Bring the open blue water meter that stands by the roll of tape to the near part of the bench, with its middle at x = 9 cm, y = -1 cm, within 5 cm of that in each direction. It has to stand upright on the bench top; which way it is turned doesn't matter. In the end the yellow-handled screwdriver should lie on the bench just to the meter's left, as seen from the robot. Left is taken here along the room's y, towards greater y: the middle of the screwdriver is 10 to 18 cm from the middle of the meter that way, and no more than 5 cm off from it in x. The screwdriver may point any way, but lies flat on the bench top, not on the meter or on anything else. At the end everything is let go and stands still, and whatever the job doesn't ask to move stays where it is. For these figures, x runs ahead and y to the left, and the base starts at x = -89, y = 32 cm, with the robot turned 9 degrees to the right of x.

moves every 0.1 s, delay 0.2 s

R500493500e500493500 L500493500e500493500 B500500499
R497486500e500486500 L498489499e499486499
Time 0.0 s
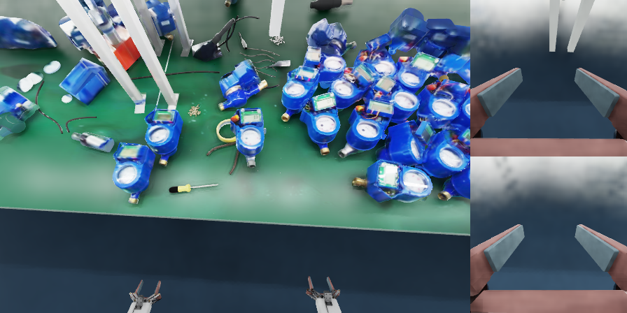C567 R587798221502567574600501497078e589755074 L387801216501564577600501498079e378757067 E500519

R497483500e500482500 L498485498e499482499
R499482500e500482500 L499484499e499482499
R498482500e500482500 L499484499e499482500
R498482500e500482500 L499484499e499482500
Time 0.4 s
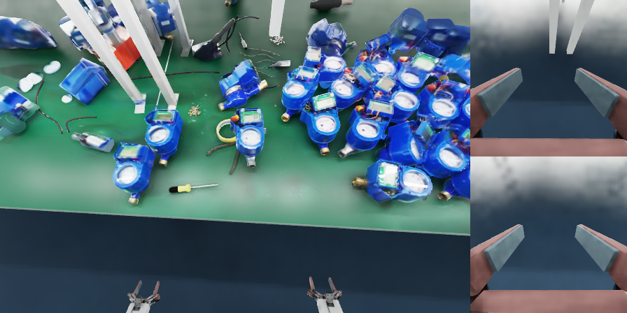C567 R587793221502568574600501497078e589750074 L387796216501564577600501497079e379752067 E500519

R498482500e500482500 L499484499e499482500
R499482500e500482500 L499484499e499482500
R499482500e500482500 L498484499e499482499
R499482500e500482500 L499483499e499482500
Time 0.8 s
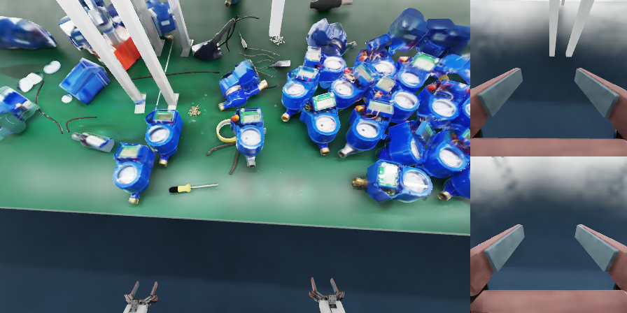C567 R587786221502568574600501496078e589743074 L387789216501564577600501497079e379745067 E500519

R499483500e500482500 L500483499e500482500
R499483500e500482500 L499483500e500482500
R499482500e500482500 L499483500e499482500
R499482500e500482500 L499483500e499482500
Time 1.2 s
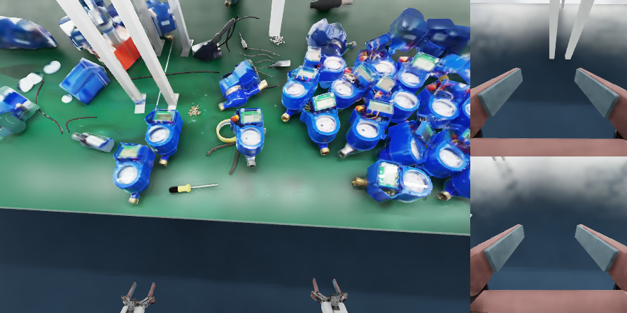C567 R587779221502568574600501497078e589736074 L387782216501564577600501498079e379738067 E500519

R500482500e500482500 L500483500e500482500
R500482500e500482500 L500483499e500482500
R499482500e500483500 L500483499e500482500
R499482500e500483500 L499483500e500482500
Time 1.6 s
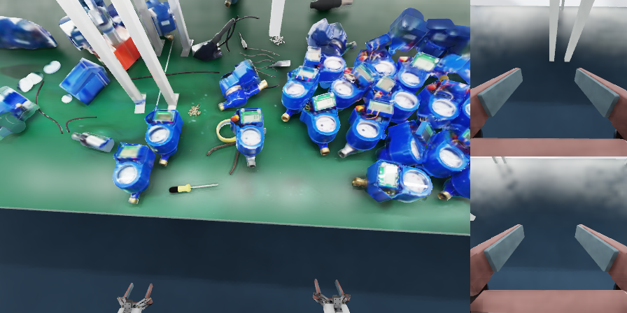C567 R587772221502568574600501497078e589729074 L387775216501564577600501498079e379731067 E500519

R500482500e500482500 L499483500e499482500
R500483500e500482500 L500482500e499482500
R500483500e500482500 L500483500e500482500
R499482500e500482500 L500483499e500482500
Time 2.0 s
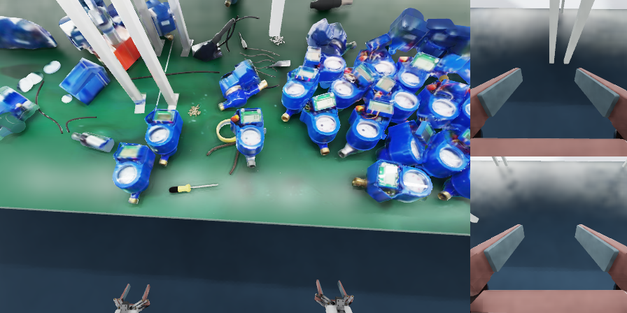C567 R587765221502568574600501497078e589722074 L387768216501564577600501498079e379724067 E500519

R499482500e500482500 L500483499e500482499
R499482500e500482500 L499483500e500482500
R500482500e500482500 L499483500e499482500
R500482500e500482500 L500483500e499482500
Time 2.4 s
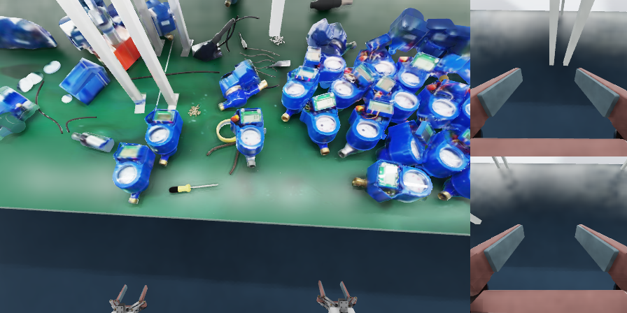C567 R587758221502568574600501497078e589715074 L387761216501564577600501498079e379717067 E500519

R500482500e500482500 L500482500e500482500
R499482500e500482500 L499483499e500482500
R499482500e500483500 L499483499e500483500
R500482500e500483500 L500483500e500483500
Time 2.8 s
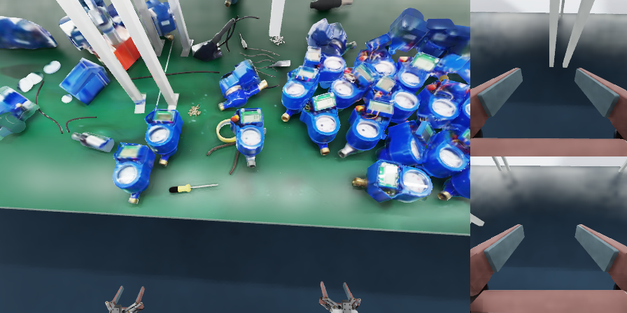C567 R587751221502568574600501497078e589708074 L387754216501564577600501498079e379710067 E500519

R500482500e500482500 L500483500e499482500
R500482500e500482500 L500482500e499482500
R500482500e500482500 L500483499e500482500
R500482500e500482500 L499483499e500482499
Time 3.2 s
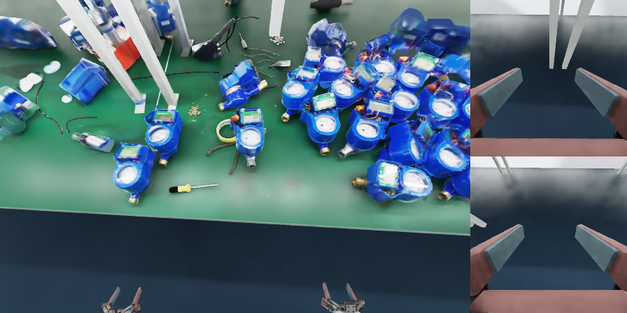C567 R587744221502568574600501497078e589701074 L387747216501564577600501498079e379703067 E500519

R500483500e500482500 L499483499e500482500
R500483500e500482500 L499483500e499482500
R499482500e500482500 L500483500e499482500
R500482500e500482500 L500483500e500482500
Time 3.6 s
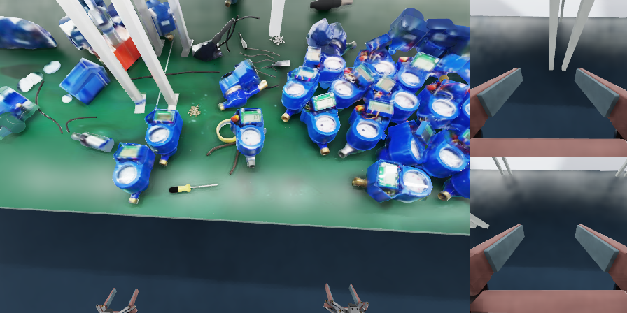C567 R587737221502568574600501497078e589694074 L387740216501564577600501498079e379696067 E500519

R500482500e500482500 L499483500e500482500
R500482500e500482500 L499483500e500482500
R500482500e500482500 L499482499e499482500
R500482500e500482500 L500482499e499482500
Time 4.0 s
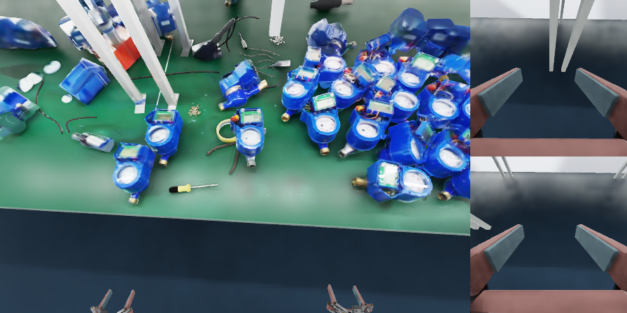C567 R587730221502568574600501497078e589687074 L387733216501564577600501498079e379689067 E500519

R500482500e500482500 L500483500e500482500
R500482500e500482500 L500483500e500482500
R499482500e500482500 L500483500e500482500
R500482500e500482500 L499483500e500482500
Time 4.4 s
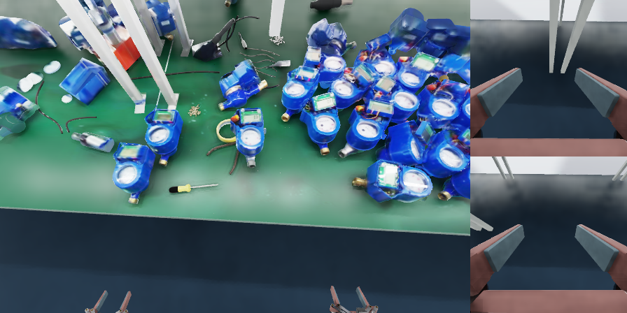C567 R587723221502568574600501497078e589680074 L387726216501564577600501498079e379682067 E500519

R500482500e500482500 L499483499e500482500
R500482500e500482500 L500483499e499482500
R500485500e500486500 L500486500e499486500
R500493500e500493500 L500493500e500493500
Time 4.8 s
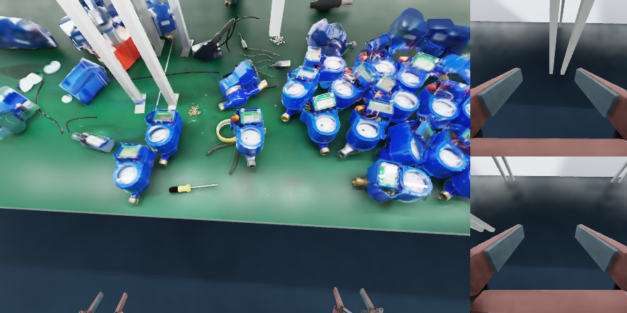C567 R587716221502568574600501497078e589673074 L387719216501564577600501498079e379675067 E500519

R500498500e500496500 Le500496499
Re500496500 Le500496499
Re500496500 Le500496499
Re499496500 Le500496499
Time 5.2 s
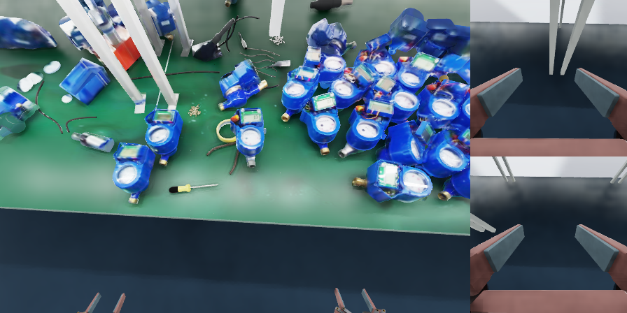C567 R587714220502568574600501497078e588671074 L387717216501564577600501498079e377673067 E500519

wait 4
R491493499501500500500 L504490499498504502500
R482488497502499500500 L508481499496509503500
R470482495503499500500 L513469500494514505500
R463477493504499500500 L517461499492517507500
R457474493504498501500 L517455501492519508493
R456473492504499501500 L519453502492520508493
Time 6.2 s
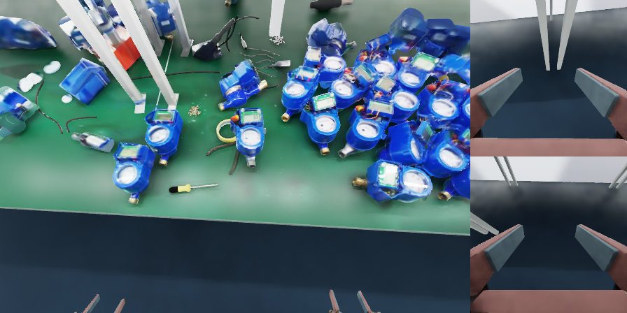C567 R578707220502565576600500497078e584672072 L392708214509571570598506481079e367670074 E500519

R456472492505499501500 L518453502492520508492
R455473492505498500500 L518453501492520508500
R456473492504498500500 L518452501492519508495
R455473492504498501500 L519452502491519508500
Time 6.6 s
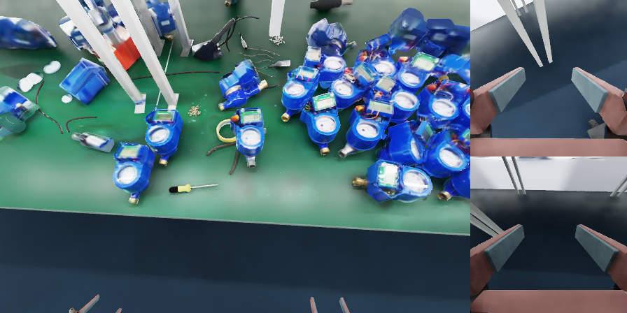C567 R560695217500559581600501499078e573673069 L400690212519582554586512451071e353660096 E500519

R455472493505499501500 L520452502492520508495
R455472492505499501500 L519450504493519508500
R454472492505498501500 L519452502491519508495
R455473492504498500500 L520453501491520507500
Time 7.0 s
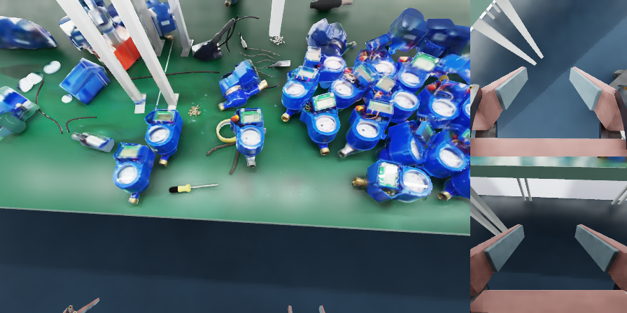C567 R541684214499554584600500501078e561672067 L409671211522591536565514426066e351645121 E500519

R456473492504498500500e485496501 L520452501492519507494
R455472492505498501500e491497504 L520453501492519507500
R456472492505498500500 L519456501492518507495
R457472492504499500500 L518459501492517507500
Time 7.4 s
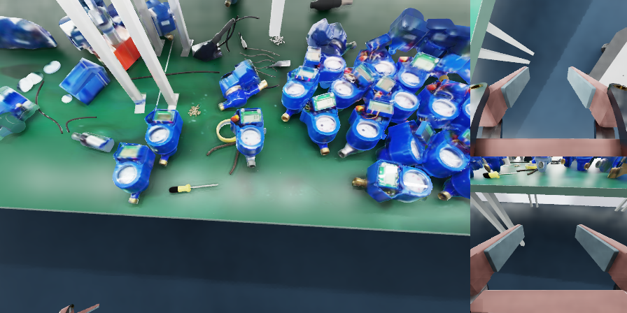C567 R521673211496548588600501504078e551670065 L417652210518597516538508408060e358625142 E500519

R455471492504498501500e488495509 L514469501495512505500
R454472492505498501500e496497515 L510478501497508503500
R460473494505498500500 L505490500498504501500
R463476494504498500500 L501497500
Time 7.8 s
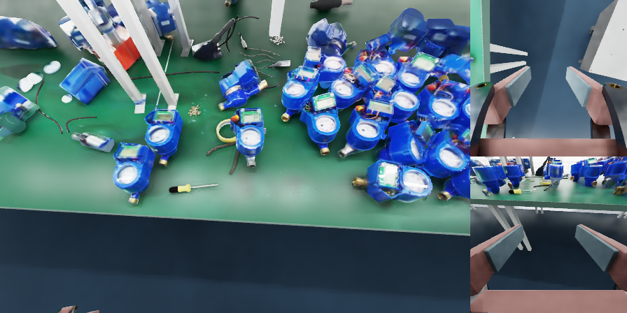C567 R503660208495542591600501506078e544668067 L423638209511599503517501401057e368608154 E500519

R472482495503499500500e499497517 Le506504500
R480488496e509500523 Le507505500
R490492500 L502500499
R498497501
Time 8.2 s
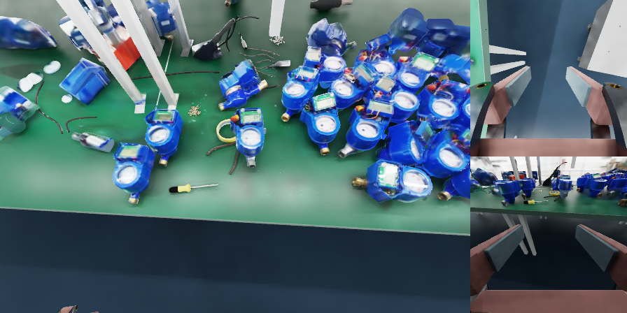C567 R489652206493537593600501508078e541667072 L424636209510599502515500401057e370607155 E500519

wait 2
B505499500
B510498500
B515497500
B518496500
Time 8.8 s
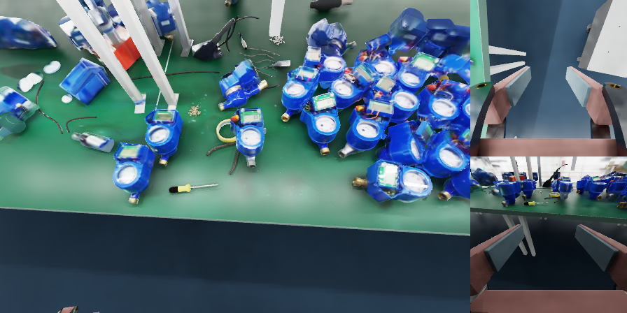C567 R488651207493537593600500508078e543667075 L424636210510599502515500401057e371607155 E500519

B519495500
B519495500
B518495500
B518495500
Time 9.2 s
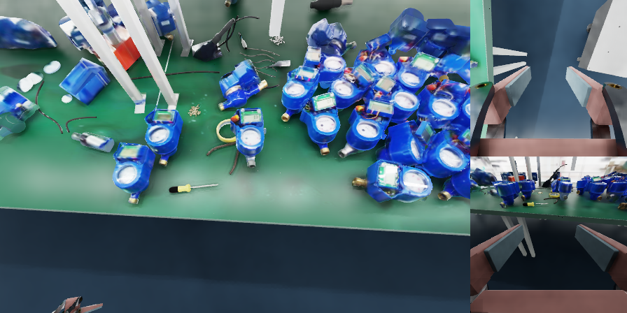C567 R489651211493537593600500508078e543667079 L425636214510599502515500401057e372607159 E500519

B518495500
B518495500
B519495500
B519496500
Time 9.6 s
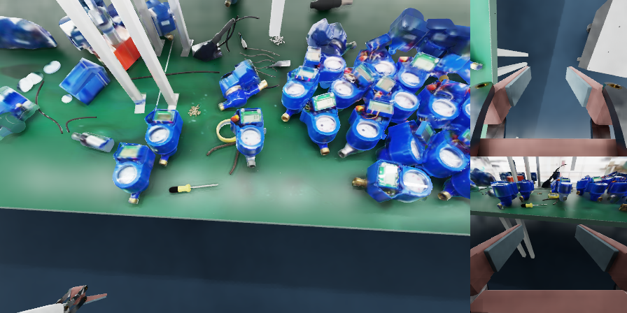C567 R490651216493537593600500508078e545667084 L426636218510599502515500401057e373607164 E500519

B519496500
B519496500
B518495500
B518495500
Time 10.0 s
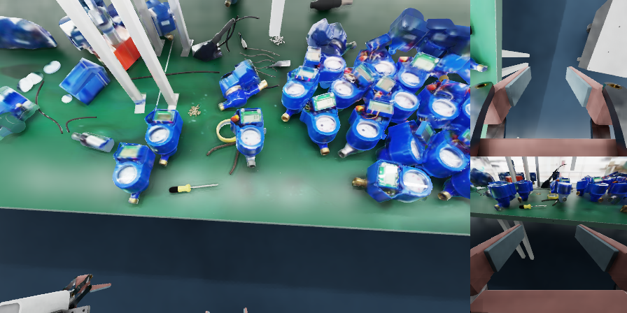C567 R491651221493537593600500508078e546667089 L427636223510599502515500401057e374607169 E500519

B518495500
B519495500
B519495500
B519495500
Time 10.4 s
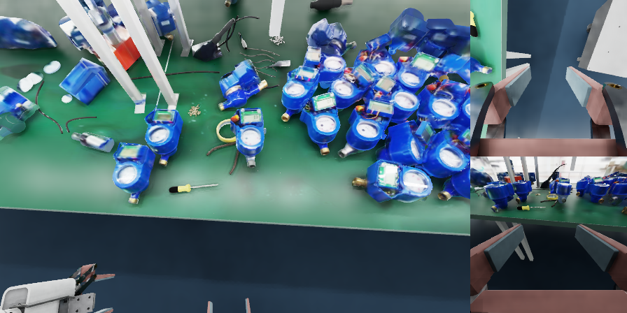C567 R492651225493537593600500508078e547667093 L429636228510599502515500401057e376607173 E500519

B519495500
B519496500
B518496500
B518496500
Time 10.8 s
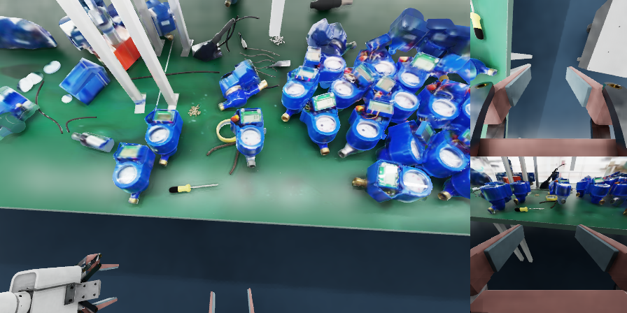C567 R494651230493537593600500508078e548667098 L430636233510599502515500401057e377607178 E500519

B518495500
B519495500
B519495500
B519495500
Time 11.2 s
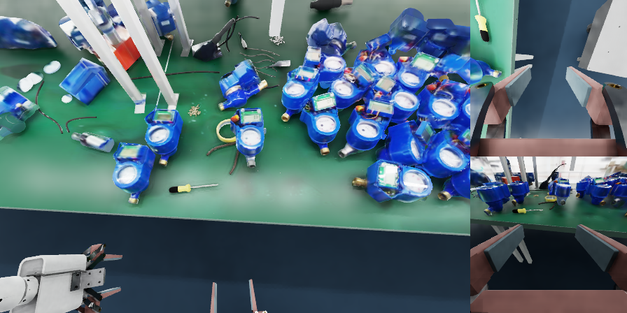C567 R495651235493537593600500508078e549667103 L431636237510599502515500401057e378607183 E500519

B519495500
B518495500
B518495500
B518496500
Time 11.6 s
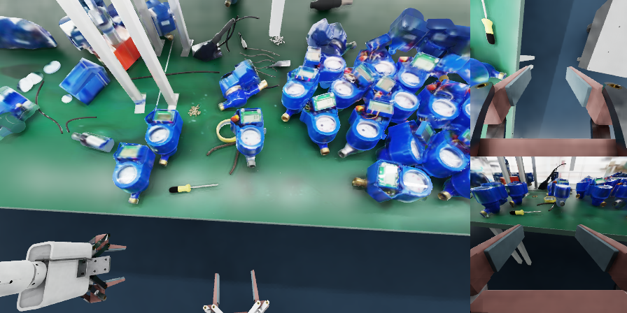C567 R496651240493537593600500508078e551667108 L432636242510599502515500401057e379607188 E500519

B519496500
B519496500
B519495500
B519495500
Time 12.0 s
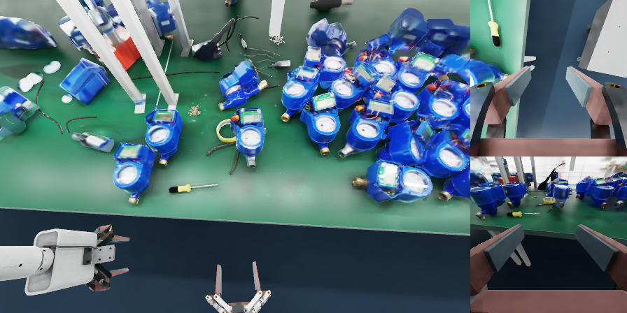C567 R497651244493537593600500508078e552667112 L433636247510599502515500401057e380607192 E500519

B519495500
B519495500
B518495500
B518495500
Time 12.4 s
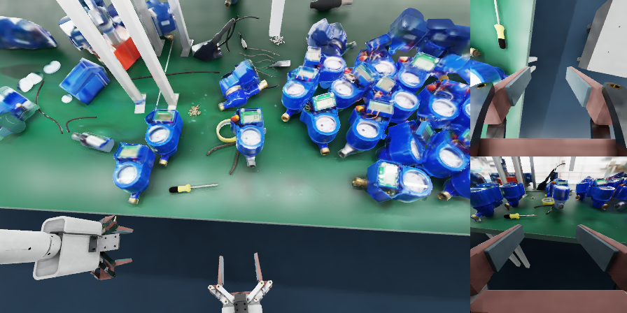C567 R498651249493537593600500508078e553667117 L435636252510599502515500401057e381607197 E500519

B518495500
B518496500
B519496500
B519496500
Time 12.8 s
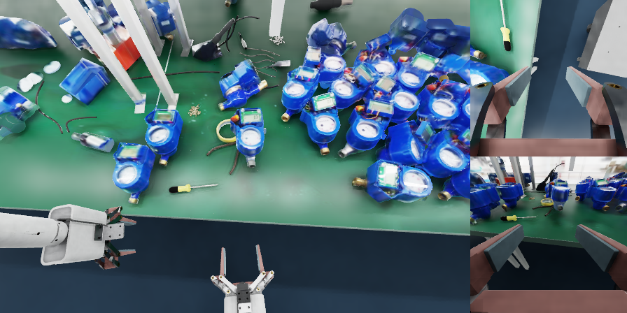C567 R500651254493537593600500508078e554667122 L436636256510599502515500401057e383607202 E500519

B519495500
B519495500
B518495500
B518495500
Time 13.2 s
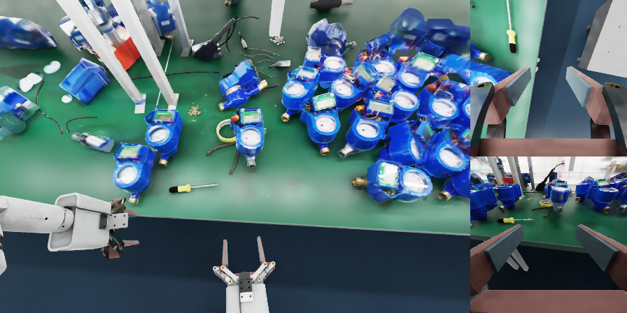C567 R501651258493537593600500508078e555667127 L437636261510599502515500401057e384607206 E500519

B518495500
B519495500
B519495500
B519496500
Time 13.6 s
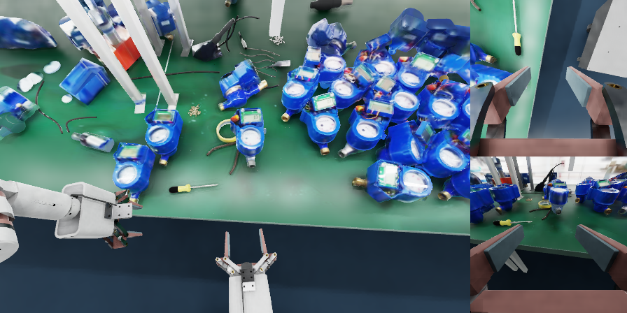C567 R502651263493537593600500508078e557667131 L438636266510599502515500401057e385607211 E500519

B519496500
B518496500
B518495500
B518495500
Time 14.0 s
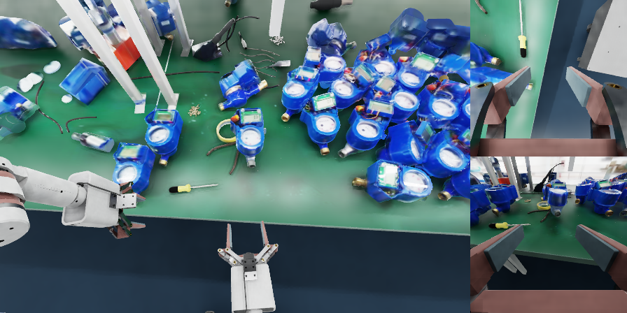C567 R503651268493537593600500508078e558667136 L439636270510599502515500401057e386607216 E500519

B519495500
B519495500
B519495500
B519495500
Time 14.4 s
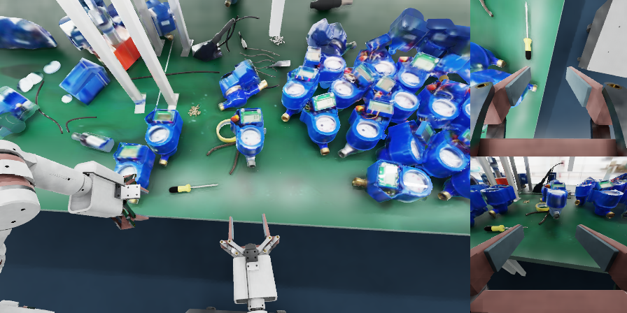C567 R504651273493537593600500508078e559667141 L440636275510599502515500401057e387607221 E500519

B519495500
B519496500
B518496500
B518496500
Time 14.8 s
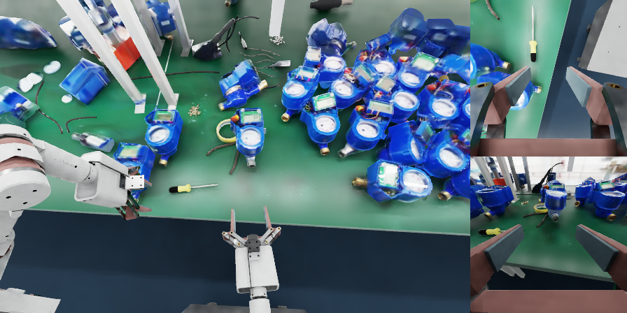C567 R506651277493537593600500508078e560667146 L442636280510599502515500401057e389607225 E500519

B518495500
B518495500
B519495500
B519495500
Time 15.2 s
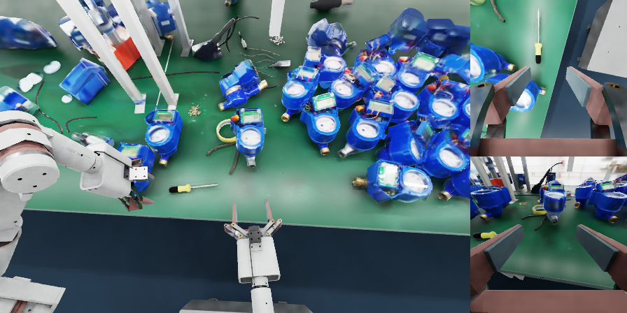C567 R507651282493537593600500508078e561667150 L443636285510599502515500401057e390607230 E500519

B519495500
B519495500
B518495500
B518496500
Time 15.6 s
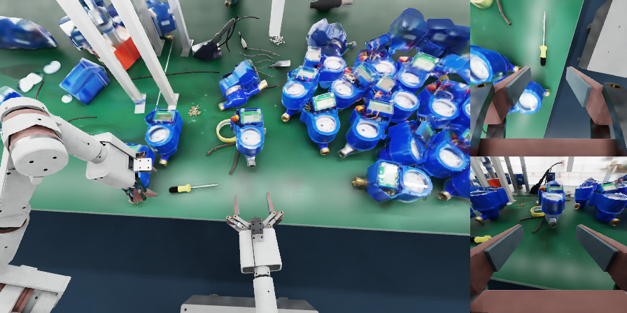C567 R508651287493537593600500508078e562667155 L444636289510599502515500401057e391607235 E500519

B518496500
B519496500
B519495500
B519495500
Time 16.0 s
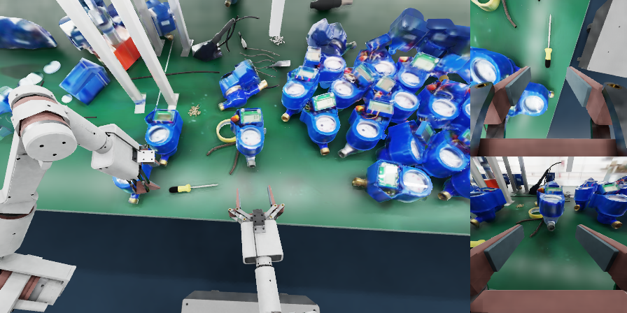C567 R509651291493537593600500508078e564667160 L445636294510599502515500401057e392607239 E500519

B519495500
B518495500
B514496500
B509497500
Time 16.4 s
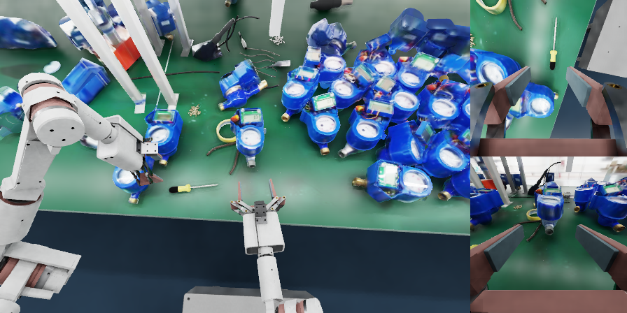C567 R510651296493537593600500508078e565667164 L446636299510599502515500401057e393607244 E500519

hold
hold
hold
hold
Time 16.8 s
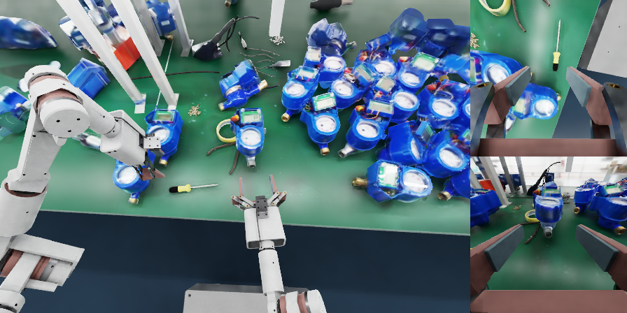C567 R511651299493537593600500508078e566667167 L447636301510599502515500401057e394607247 E500519

R500509504503499501500
R500519508506498501500
R503530510507497500500e537510504
R503535512508496501500e540509505
R504528511507497499500
